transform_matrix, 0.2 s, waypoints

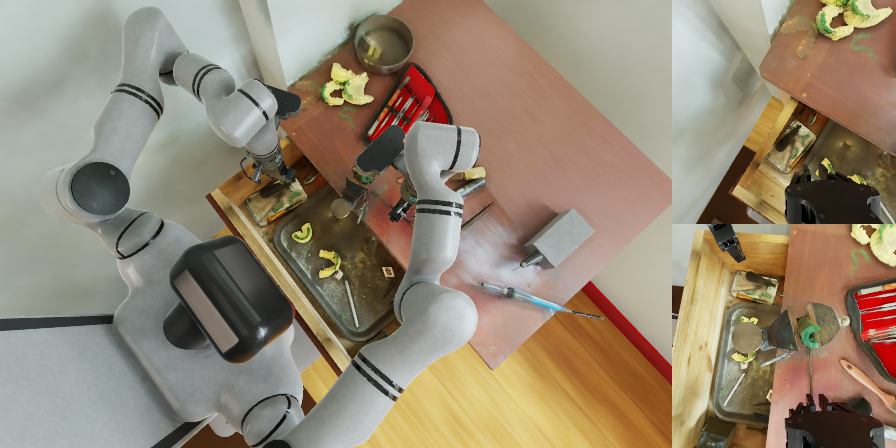R 398 -37 50, -1 1 -100, 99 13 -1, 14. L 241 195 31, 1 5 -100, 51 -86 -4, 20. Camera 162 -106 842, 13 16 -98, 77 -64 0
right matrix: -0.131 0.991 -0.009 0.398 0.991 0.131 0.006 -0.037 0.007 -0.008 -1.000 0.050; gripper: 0.014
left matrix: 0.858 0.513 0.007 0.241 0.512 -0.857 0.050 0.195 0.032 -0.039 -0.999 0.031; gripper: 0.020

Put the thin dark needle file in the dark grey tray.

right matrix: -0.129 0.992 -0.004 0.402 0.992 0.129 0.004 -0.036 0.005 -0.003 -1.000 0.050; gripper: 0.013
left matrix: 0.859 0.512 0.007 0.241 0.511 -0.858 0.051 0.195 0.032 -0.040 -0.999 0.031; gripper: 0.021
